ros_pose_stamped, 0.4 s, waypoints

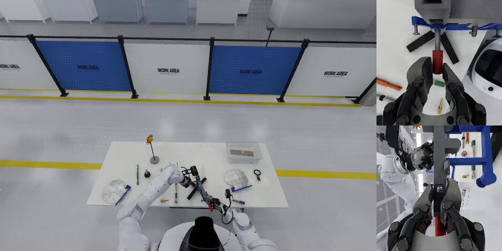R 377 -77 159, 61 79 -4, -1 -4 -100, 21. L 484 51 137, 19 -44 -88, -93 -38 -1, 16. Camera -101 44 1323, 70 2 -71, 3 -100 0
right_pose: {position: {x: 0.3773, y: -0.0768, z: 0.1588}, orientation: {x: -0.684, y: 0.225, z: -0.229, w: 0.655}}
right_gripper: {position: 0.0215}
left_pose: {position: {x: 0.4835, y: 0.0507, z: 0.1371}, orientation: {x: 0.803, y: -0.542, z: 0.207, w: 0.136}}
left_gripper: {position: 0.0161}

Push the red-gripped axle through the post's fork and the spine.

right_pose: {position: {x: 0.3772, y: -0.0770, z: 0.1589}, orientation: {x: -0.684, y: 0.225, z: -0.229, w: 0.655}}
right_gripper: {position: 0.0000}
left_pose: {position: {x: 0.4865, y: 0.0421, z: 0.1363}, orientation: {x: 0.802, y: -0.543, z: 0.207, w: 0.135}}
left_gripper: {position: 0.0000}
